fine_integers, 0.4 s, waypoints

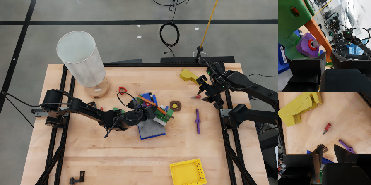R 127 -301 86, 3 37 -93, -79 -56 -25, 27. L 38 -48 158, 54 -81 -25, -23 -43 88, 12. Camera -271 15 1049, 40 1 -92, 1 -100 -1
12705,-30074,8562,-24948,12241,2016,2740,3841,-4757,15774,18813,1405,7167,1168

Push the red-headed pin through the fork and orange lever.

15609,-32524,5482,-21781,18518,3824,2710,3840,-4754,15752,18830,1387,7163,0
